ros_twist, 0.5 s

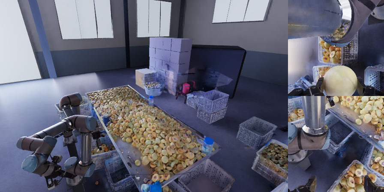R -8 -600 786, 45 19 -87, 65 -74 17, 87. L 259 -328 651, -1 -71 -70, -2 70 -71, 64. Camera 106 -1429 1685, 45 79 -41, 87 -50 0

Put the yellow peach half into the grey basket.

right_twist: {linear: {x: 0.000, y: 0.000, z: 0.000}, angular: {x: 0.00, y: 0.00, z: 0.00}}
right_gripper: {position: 0.088}
left_twist: {linear: {x: 0.061, y: -0.036, z: -0.147}, angular: {x: 0.32, y: 0.14, z: 0.26}}
left_gripper: {position: 0.063}
